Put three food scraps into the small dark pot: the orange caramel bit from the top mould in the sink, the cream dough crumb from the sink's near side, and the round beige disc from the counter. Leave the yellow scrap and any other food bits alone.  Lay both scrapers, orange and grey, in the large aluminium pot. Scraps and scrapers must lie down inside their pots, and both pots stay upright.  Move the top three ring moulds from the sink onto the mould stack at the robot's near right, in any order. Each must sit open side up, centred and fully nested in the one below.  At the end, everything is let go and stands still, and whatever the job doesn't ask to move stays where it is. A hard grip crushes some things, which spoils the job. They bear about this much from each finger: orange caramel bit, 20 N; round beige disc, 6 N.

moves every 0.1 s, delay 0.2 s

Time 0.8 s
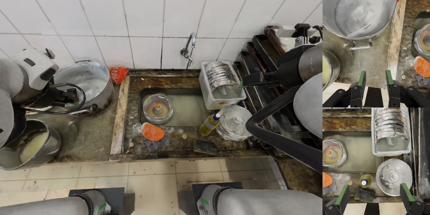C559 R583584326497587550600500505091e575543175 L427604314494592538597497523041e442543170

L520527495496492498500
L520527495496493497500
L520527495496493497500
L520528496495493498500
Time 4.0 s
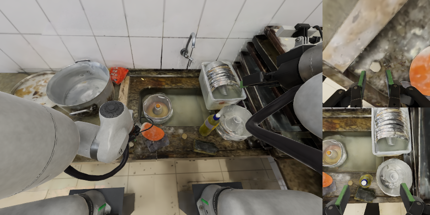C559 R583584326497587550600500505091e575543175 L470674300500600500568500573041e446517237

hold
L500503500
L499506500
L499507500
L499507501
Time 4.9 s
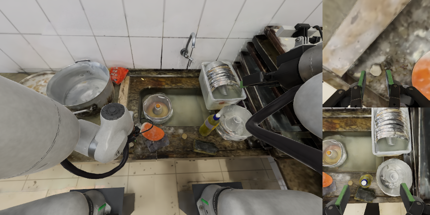C559 R583584326497587550600500505091e575543175 L469677300500600500568500573041e444518244

L500506500
L500507500
L500506501
L500506501
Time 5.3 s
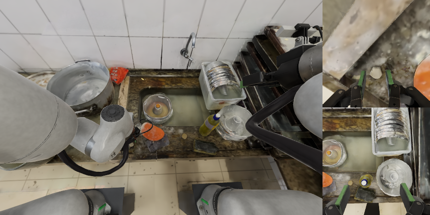C559 R583584326497587550600500505091e575543175 L469679300500600500568500574041e442518249

L500504501
hold
L501501500
L500502500
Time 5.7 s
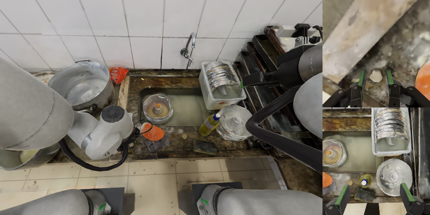C559 R583584326497587550600500505091e575543175 L469681301500600500568500574041e439519254

L500502500
L501503500
L501502500
L501502500
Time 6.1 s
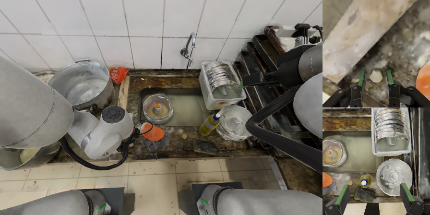C559 R583584326497587550600500505091e575543175 L469682300500600500568500574041e438520255

L500502500
L500502500
L501503500
L500500500
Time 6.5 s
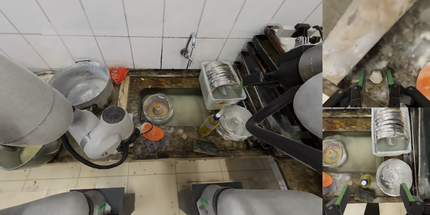C559 R583584326497587550600500505091e575543175 L469682300500600500568500574041e438520256

hold
hold
hold
L500499499
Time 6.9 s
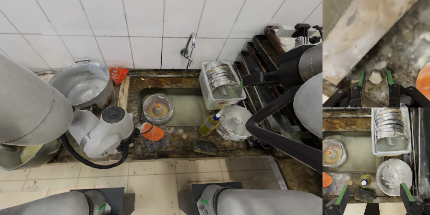C559 R583584326497587550600500505091e575543175 L469682301500600500567500574041e438520256

hold
L499498500501500501468
L499498500501500501468
L500499500500500500472
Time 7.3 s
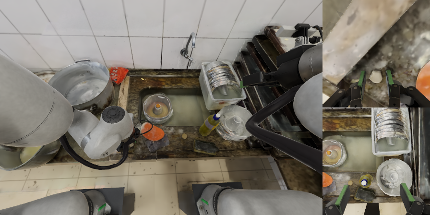C559 R583584326497587550600500505091e575543175 L469682300500600500568500574039e438520256

L500500500500500500483
L500500500500500500486
L500500500500500500486
L500500500500500500486
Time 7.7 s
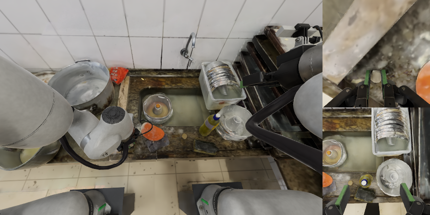C559 R583584326497587550600500505091e575543175 L469682300500600501568500574023e439519255

hold
hold
hold
L498488500
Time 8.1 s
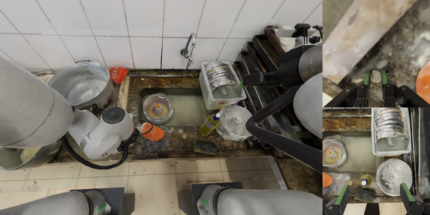C559 R583584326497587550600500505091e575543175 L469682300500600501568500574023e439519254

L496476500
L485466497500502500490e531490419
L479460493500503500490e525494408
L476460493499504498490e514499412
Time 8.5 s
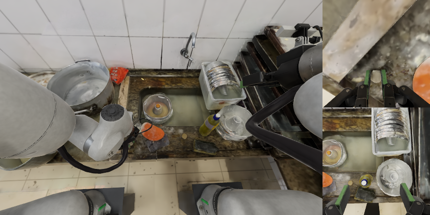C559 R583584326497587550600500505091e575543175 L468678301499600501568500574023e442518246

L475462493499505498490e505504422
L476471494499504499490
L476478497499503499490
L476477497500503499490
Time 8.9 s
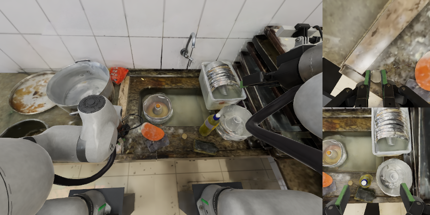C559 R583584326497587550600500505091e575543175 L458663300499600501571500570023e447519215

L475475496500503500490
L476475495500503500490e517519461
L477476497499503500490
L476476497499503500490
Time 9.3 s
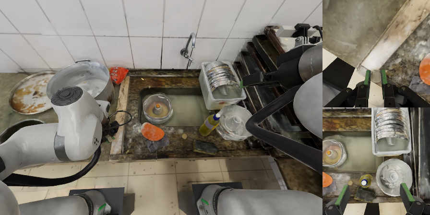C559 R583584326497587550600500505091e575543175 L448654299500600501574500567023e450524199

L476476497499504500490
L474477496500504500490
L472479496500503500490
L470482496500503500490
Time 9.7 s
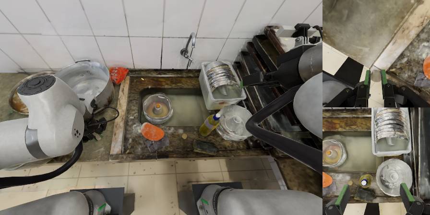C559 R583584326497587550600500505091e575543175 L438644298500600501578500563023e455530190

L469484496499504499490
L468487496499504499490
L467490496499503500490
L466494496500503500490
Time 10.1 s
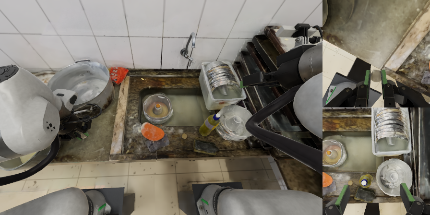C559 R583584326497587550600500505091e575543175 L426637297500600501581500559023e458533187

L466496496500503500490
L465498497500503500490
L465500497499504500490
L465501497499504500490
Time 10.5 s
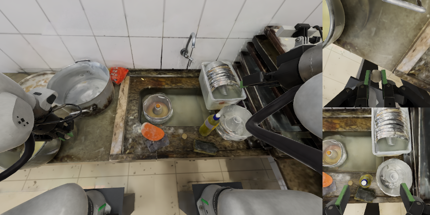C559 R583584326497587550600500505091e575543175 L412634295500600501583500556023e460531191

L465500497500503500490
L466499497500503500490
L465500497500503500490
L464501497499503500490
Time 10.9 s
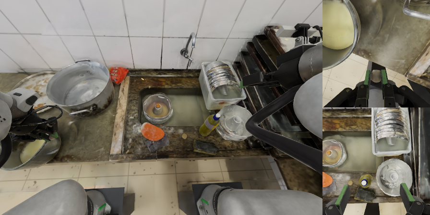C559 R583584326497587550600500505091e575543175 L397634294500600500586500551023e458526199

L465501497500503499490
L466503497500504499490
L466506497500504500490
L468513497499504500490
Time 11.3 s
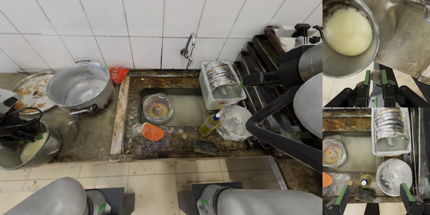C559 R583584326497587550600500505091e575543175 L383634293500600500588500547023e452521208

L469516497500504500490
L474522498
L478526498
L485531499
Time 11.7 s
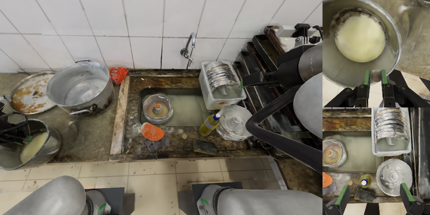C559 R583584326497587550600500505091e575543175 L370640291501600500590499543023e443517217

L488533499
L493534500
L497535500
L499534500
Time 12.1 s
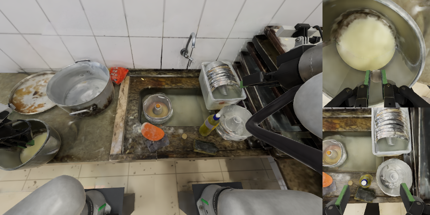C559 R583584326497587550600500505091e575543175 L365653291501600500591499543023e433516228

L499530501
L499520501
L499516501
L499514500
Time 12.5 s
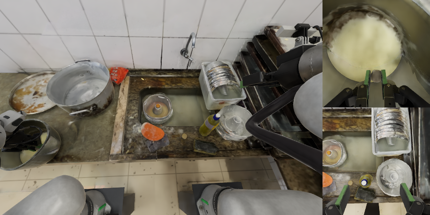C559 R583584326497587550600500505091e575543175 L364666291500600500591500542023e423516237

L500515500
L500512501
L499508501
L499507501
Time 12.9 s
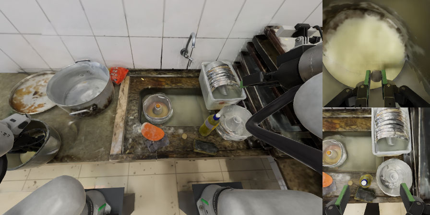C559 R583584326497587550600500505091e575543175 L364671291500600500591500542023e419518242

L499508501
L500508501
L500508501
L499505501
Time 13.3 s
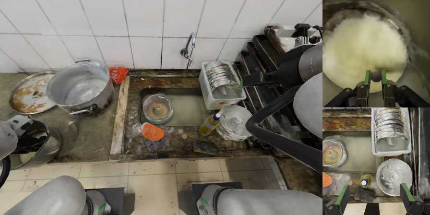C559 R583584326497587550600500505091e575543175 L364674291500600500591500542023e416519245

L499503501
hold
hold
hold
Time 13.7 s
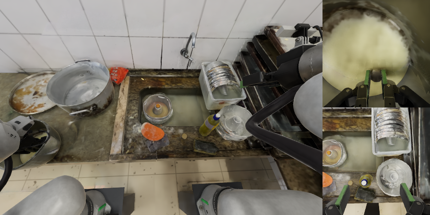C559 R583584326497587550600500505091e575543175 L364676291500600500591500542023e415519247

L500500500500501500516
L500500500500501500516
L500492500500500500515
L500485500500500500506
L501470499
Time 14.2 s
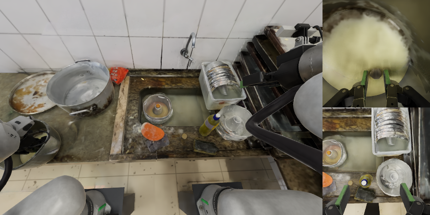C559 R583584326497587550600500505091e575543175 L364676291500600500591500542036e416519246

L501461498
L504451497
L507447497
L515446499499503500500
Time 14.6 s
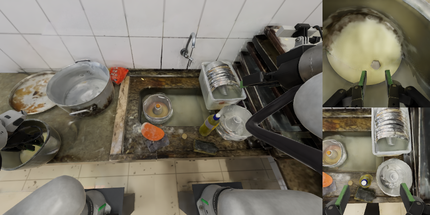C559 R583584326497587550600500505091e575543175 L364663292500600501591499542039e425516236

L520448500499506500500
L527452502499507500500
L530454502499507500500
L519474501499504500500
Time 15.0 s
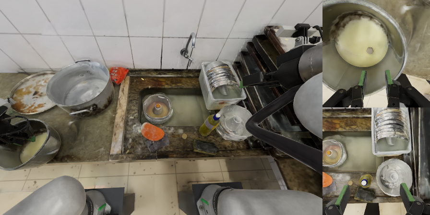C559 R583584326497587550600500505091e575543175 L370641292500600500593500537039e442517218

L506492499
L497505498
L498502499
L499499498
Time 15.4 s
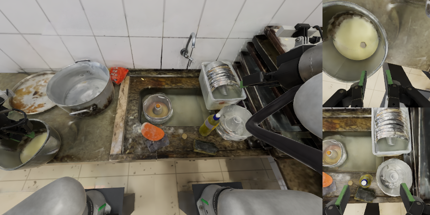C559 R583584326497587550600500505091e575543175 L377632293500600500595500532039e450520209

L500499498
hold
hold
hold
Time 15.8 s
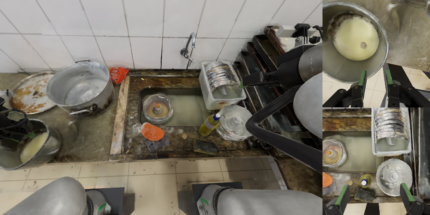C559 R583584326497587550600500505091e575543175 L377632293500600500595500532039e449520210

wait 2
L512503501
L524505503500501500500
L535507506
L535506506501501500500
L532507505501502500500
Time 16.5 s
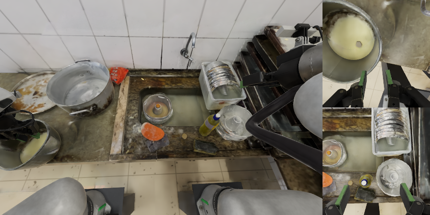C559 R583584326497587550600500505091e575543175 L383633293500600499595500531039e451521207

L532506506
L533507506500501500500
L534507506
L534507506500502500500
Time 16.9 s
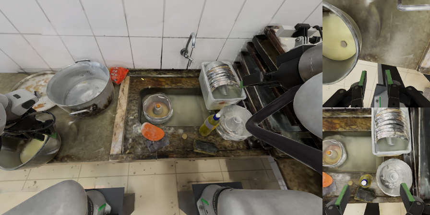C559 R583584326497587550600500505091e575543175 L396636295500600500596500529039e454524200

L535506506
L535507506
L534507505501501500500
L534507506501502500500
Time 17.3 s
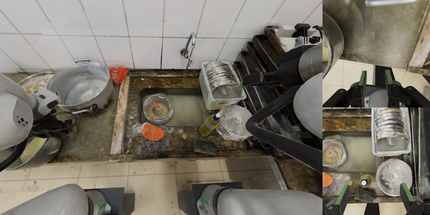C559 R583584326497587550600500505091e575543175 L411639297500600499596501526039e454526196

L534507506
L534507506500501500500
L535508506500502500500
L534508506
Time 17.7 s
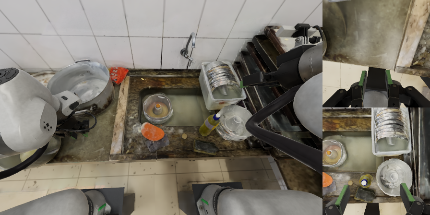C559 R583584326497587550600500505091e575543175 L424641298499600500597501524039e452527193

L534508506500501499500
L535508506500502499500
L535507507
L535507507
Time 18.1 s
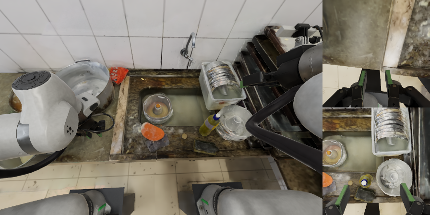C559 R583584326497587550600500505091e575543175 L438644300500600500598500521039e448526194

L535507506500501500500
L536508506
L536508506500502500500
L535507506
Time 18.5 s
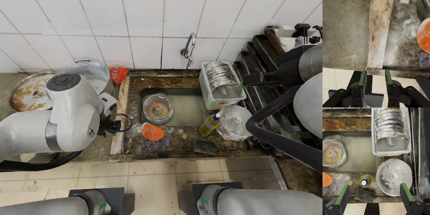C559 R583584326497587550600500505091e575543175 L452647302500600500598500520039e446523199

L535507506500501499500
L535507506500502499500
L536508506
L536508506500501500500
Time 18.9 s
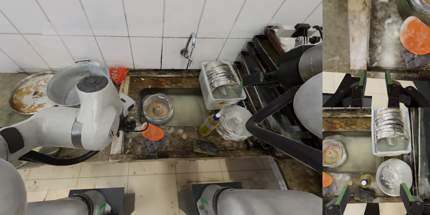C559 R583584326497587550600500505091e575543175 L466650304500600500599500517039e446520206

L535508505
L535508506500501500500
L535507506500502500500
L535507506
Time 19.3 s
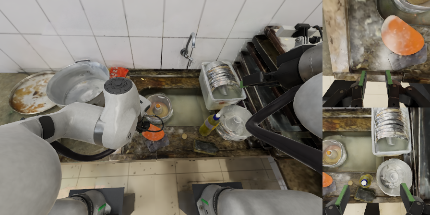C559 R583584326497587550600500505091e575543175 L480653305500600500599500515039e447518216

L534508506500501500500
L535508506500502500500
L535508506
L536507506500501500500
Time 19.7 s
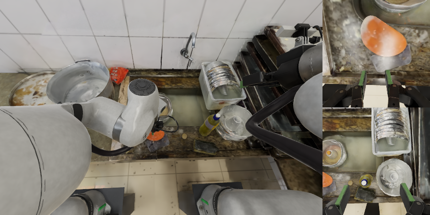C559 R583584326497587550600500505091e575543175 L494656307500600500599500512039e449517227

L535507506500502499500
L535508506
L535508506500501500500
L536507505
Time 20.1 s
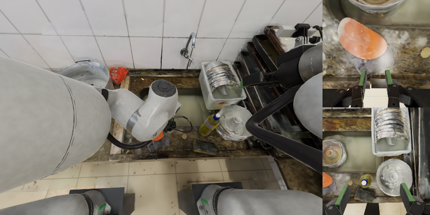C559 R583584326497587550600500505091e575543175 L508659309500600500600500510039e448518243

L535506506500501500500
L535507506500502500500
L535508505
L534511505499501500500
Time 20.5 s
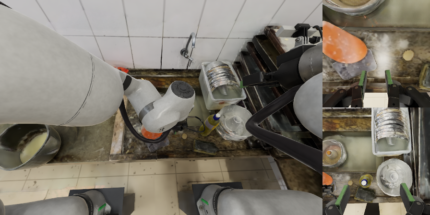C559 R583584326497587550600500505091e575543175 L522662311500600501600500507039e446523261

L532512505
L528512504500501500500
L516506503
L510508502
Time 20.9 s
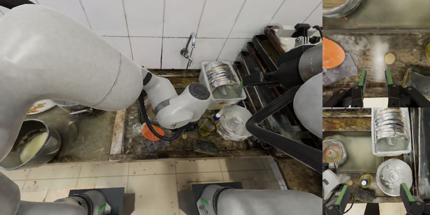C559 R583584326497587550600500505091e575543175 L535666312500600500600500505039e449529272

L509511502
L512515501499501500500
L511512501
L506506502
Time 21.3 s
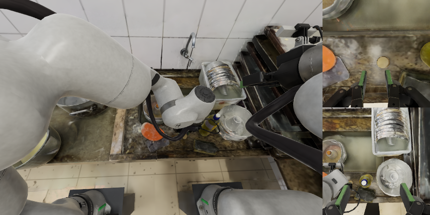C559 R583584326497587550600500505091e575543175 L539670313500600500600500505039e453533277

L504505500
L503507500
L504509500
L504509500
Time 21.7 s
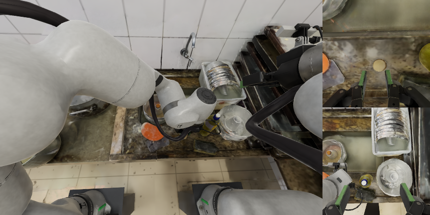C559 R583584326497587550600500505091e575543175 L541673314499600500600501504039e455536279

L504507500
L503504500
L503502500
L503501499
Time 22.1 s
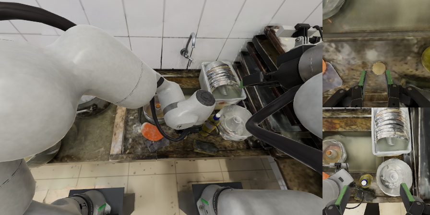C559 R583584326497587550600500505091e575543175 L541675314499600500600501504039e456537281

L503501499
L503501499
hold
hold
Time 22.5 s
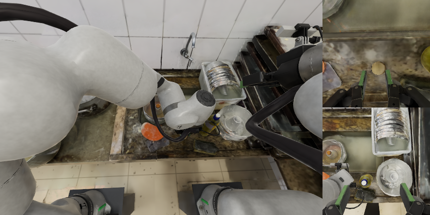C559 R583584326497587550600500505091e575543175 L542676313499600500600501504039e456537281

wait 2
L501503500
L502506500
L502505500
L501505500
L501505500
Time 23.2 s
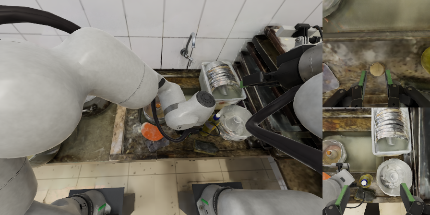C559 R583584326497587550600500505091e575543175 L543677313500600500600500504039e457538282

L501504499
L502505500
L501505501
L501505500
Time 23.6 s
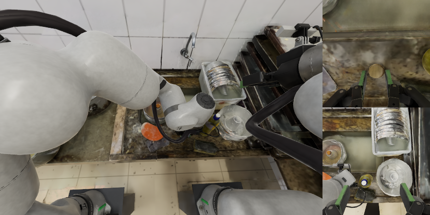C559 R583584326497587550600500505091e575543175 L543679313500600500600500504039e458540283

L501505499
L500505501
L500504500
L501503500
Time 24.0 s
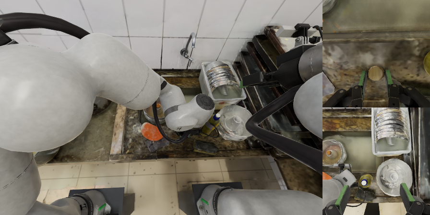C559 R583584326497587550600500505091e575543175 L543681313500600500600500504039e458541284

hold
L500501500
L500502500
L500502500
L500502500
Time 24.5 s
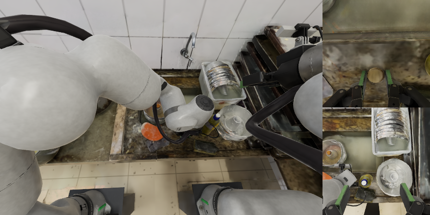C559 R583584326497587550600500505091e575543175 L543682313500600500600500504039e459541284

L500502500
L500503500
L500500500
hold
hold
hold
L500500500500500500493
L500499500500500500493
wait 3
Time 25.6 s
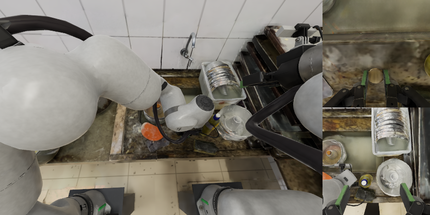C559 R583584326497587550600500505091e575543175 L543682313500600500600500504032e459541284

hold
L498488499
L495476499
L486467499
L479467498
L475472496
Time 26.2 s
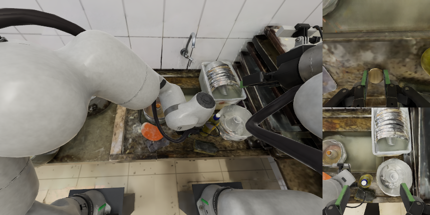C559 R583584326497587550600500505091e575543175 L542676313500600500600500504032e457538281

L475474496
L476475496
L477475496
L476474496
